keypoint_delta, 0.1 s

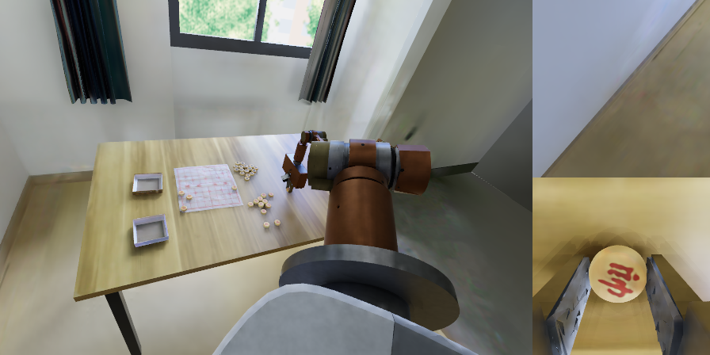R 245 761 916, 0 100 0, -34 0 94, 23. L -659 851 -234, -58 76 29, 46 1 89, 84. Base. Head -62 45. Camera 778, 11 61 78, 98 -17 0

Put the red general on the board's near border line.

R497483499496500511504499491 L500500500498500496502500504
